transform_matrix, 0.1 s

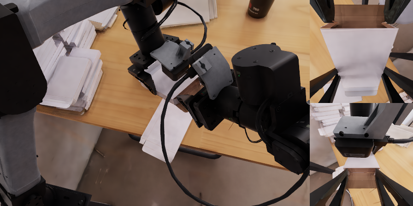R 279 6 158, 48 68 -56, 82 -57 2, 62. L 326 73 115, -26 -34 -90, -82 58 2, 86. Camera 40 -10 558, 43 19 -88, 23 -97 -10
right matrix: 0.307 0.824 0.477 0.279 0.469 -0.567 0.677 0.006 0.828 0.016 -0.560 0.158; gripper: 0.062
left matrix: -0.515 -0.818 -0.257 0.326 -0.744 0.575 -0.340 0.073 0.426 0.016 -0.905 0.115; gripper: 0.086

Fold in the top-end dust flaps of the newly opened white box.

right matrix: 0.313 0.822 0.475 0.278 0.466 -0.569 0.678 0.006 0.827 0.009 -0.562 0.157; gripper: 0.060
left matrix: -0.515 -0.818 -0.257 0.326 -0.744 0.575 -0.341 0.073 0.427 0.016 -0.904 0.115; gripper: 0.083
